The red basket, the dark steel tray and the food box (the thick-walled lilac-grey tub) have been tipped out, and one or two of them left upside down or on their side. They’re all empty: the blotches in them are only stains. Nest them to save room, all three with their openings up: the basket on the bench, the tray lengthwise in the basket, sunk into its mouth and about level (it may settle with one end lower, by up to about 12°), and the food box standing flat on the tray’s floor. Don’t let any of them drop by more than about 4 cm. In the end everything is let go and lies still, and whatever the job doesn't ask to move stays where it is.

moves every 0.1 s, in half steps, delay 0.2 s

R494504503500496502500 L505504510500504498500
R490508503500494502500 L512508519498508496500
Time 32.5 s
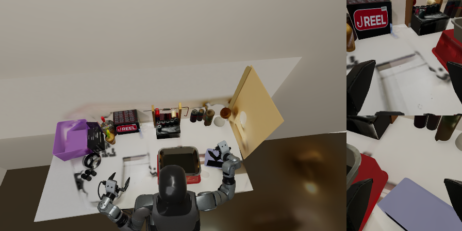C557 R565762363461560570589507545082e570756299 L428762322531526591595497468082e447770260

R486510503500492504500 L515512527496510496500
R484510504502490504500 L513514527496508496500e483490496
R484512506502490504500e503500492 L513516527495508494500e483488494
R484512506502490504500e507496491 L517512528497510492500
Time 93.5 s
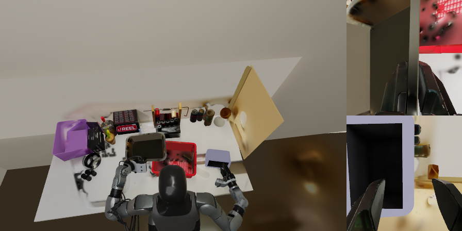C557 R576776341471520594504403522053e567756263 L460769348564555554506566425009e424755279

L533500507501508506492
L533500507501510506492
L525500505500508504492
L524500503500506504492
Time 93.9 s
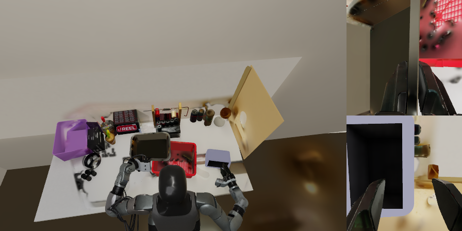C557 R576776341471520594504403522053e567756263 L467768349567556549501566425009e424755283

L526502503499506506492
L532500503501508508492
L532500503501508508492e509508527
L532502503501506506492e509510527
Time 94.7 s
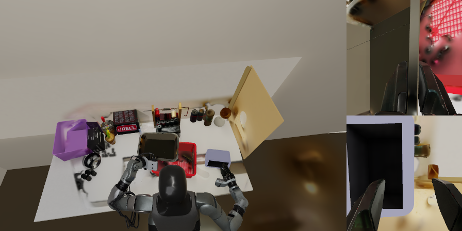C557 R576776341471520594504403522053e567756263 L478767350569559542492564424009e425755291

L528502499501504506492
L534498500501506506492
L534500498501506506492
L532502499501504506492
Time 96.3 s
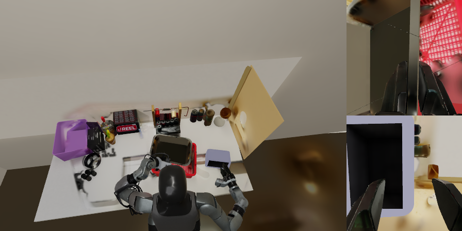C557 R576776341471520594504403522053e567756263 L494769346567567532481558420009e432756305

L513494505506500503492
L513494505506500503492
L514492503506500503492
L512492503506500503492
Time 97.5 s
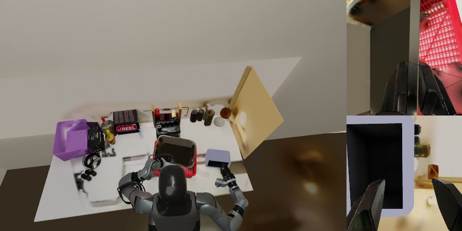C557 R576776341471520594504403522053e567756263 L500769343566569529477556420009e436757310

L501490508508500501492
L503490510508500501492
L503490508508500499492
L502494504
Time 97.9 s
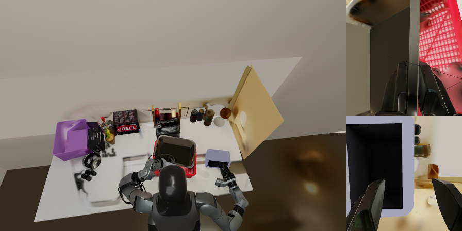C557 R576776341471520594504403522053e567756263 L500769344566569530477556421009e436757310

hold
hold
hold
hold
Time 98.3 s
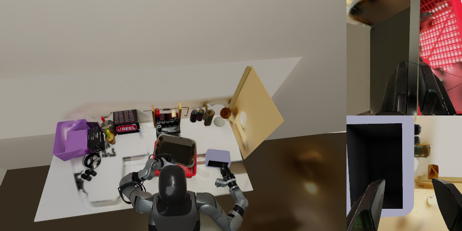C557 R576776341471520594504403522053e567756263 L500768345566568532477559422009e437757310

L501510494498496502492
L501520488498494504492
L500530482497492506492
L498528482497492506492
L499530486496492504492
L499532490498494504492
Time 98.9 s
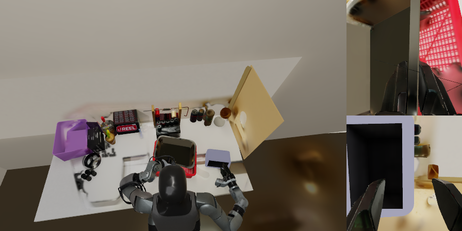C557 R576776341471520594504403522053e567756263 L500772342563570534479557421009e437758310

L499532492498496504492
L499528494498496504492
L500522496
L500522496e507516487
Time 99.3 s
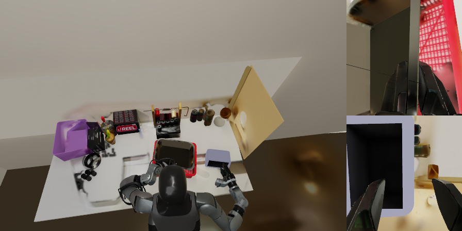C557 R576776341471520594504403522053e567756263 L500776341560571535480556420009e437760308

L498522498498496504492e507518487
L500520498
L498518500
L498522496
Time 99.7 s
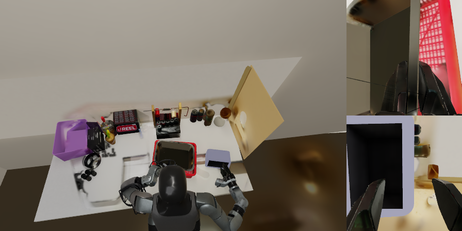C557 R576776341471520594504403522053e567756263 L500779341559572537481556419009e438762307

L500518496498498502492
L500516498
L500514496
L500514496
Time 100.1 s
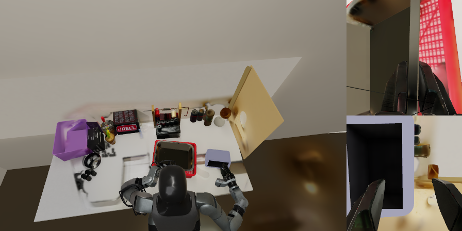C557 R576776341471520594504403522053e567756263 L500782341558573537482556419009e438763305

L500514496
L500516496
L500516496498500502492e507514487
L500514496e507514487
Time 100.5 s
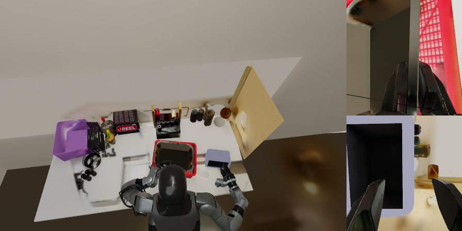C557 R576776341471520594504403522053e567756263 L500784341557573537482555419009e438764305

L498510500
L498508502
L500510498
L500512496
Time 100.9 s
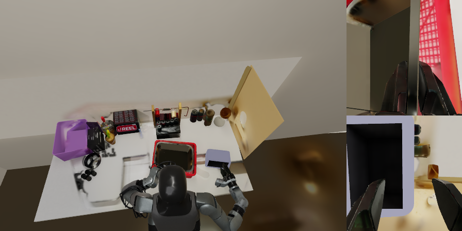C557 R576776341471520594504403522053e567756263 L500786340557574537482555418009e439766303

L500510496
L500508498
L500506498
L500504496
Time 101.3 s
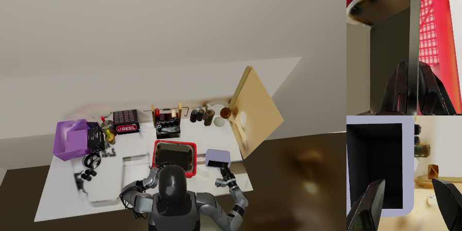C557 R576776341471520594504403522053e567756263 L500787341557573537482555419009e439766302

L500504496
L500504496
L500504496
L500502496
L500502496
L502502496
L502502496
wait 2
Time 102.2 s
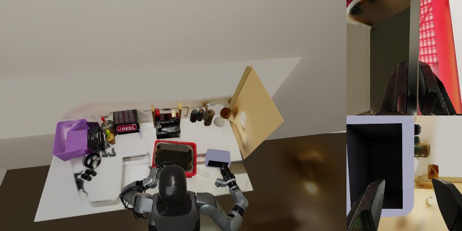C557 R576776341471520594504403522053e567756263 L500788340556574537482555418009e439766302

L502498500500500500514
L502496504500500500514
L491478491500500500510
L475466472
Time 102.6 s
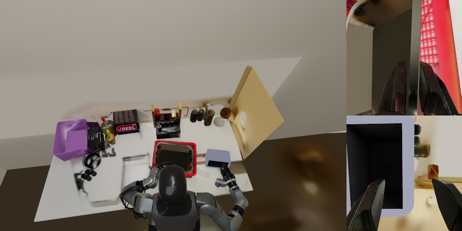C557 R576776341471520594504403522053e567756263 L501786341557572538482556419020e438765302

L469446487496502500500
L467438509494502499500
L472454523494502497500e493490507
L476476519491502495500e493498495
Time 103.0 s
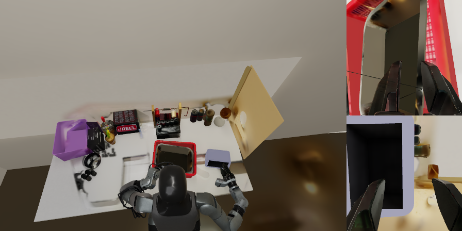C557 R576776341471520594504403522053e567756263 L497778340558572537481557420021e436763303

L476488523493502495500
L476488523496502496500
L476490523496502496500
L476490523494500497500
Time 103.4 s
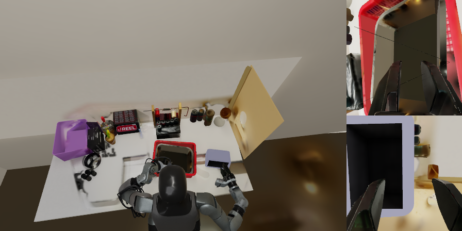C557 R576776341471520594504403522053e567756263 L493773343562570535481557420021e435762303

L476492525493500495500
L478492520494500497500
L473492515498498496500
L469494511500496496500
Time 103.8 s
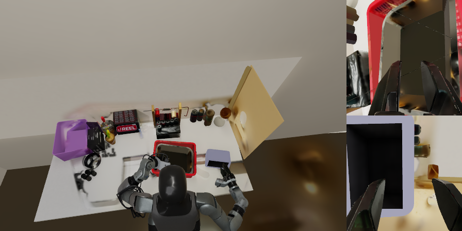C557 R576776341471520594504403522053e567756263 L491770347565568534482557420021e434761302

L465492512501496494500
L465490514501496494500
L465490514501494492500
L465490512501494492500
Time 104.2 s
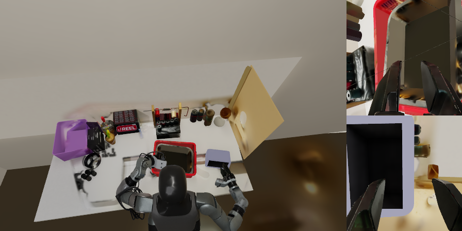C557 R576776341471520594504403522053e567756263 L487769349566566536484559421021e432761300

L465490512501494494500e484490482
L467490511501496494500e484488486
L469490507499494494500
L466490505499492494500
